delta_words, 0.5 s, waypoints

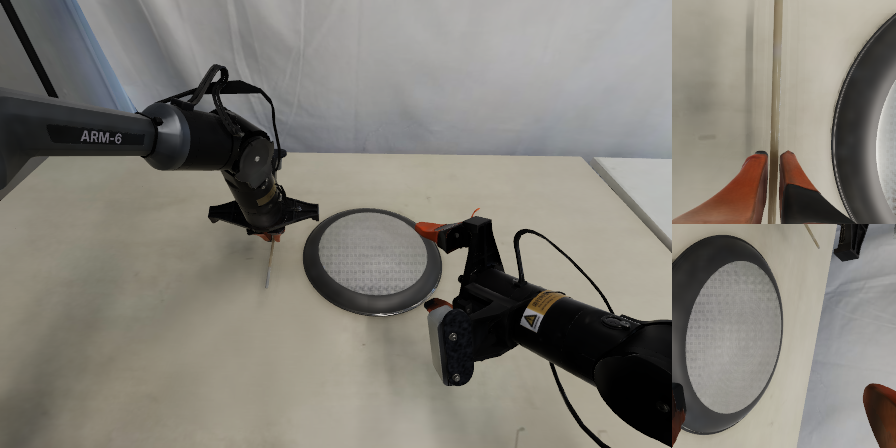R 124 333 254, -46 46 76, -18 -88 43, 99. L -102 410 390, 2 95 30, 100 -3 1, 3. Camera 483, 1 70 71, 100 -1 0

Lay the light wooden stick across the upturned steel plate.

R right 0 open 1 L right 124 down 17 away 5 tipnear 1 ccw 1 close 3
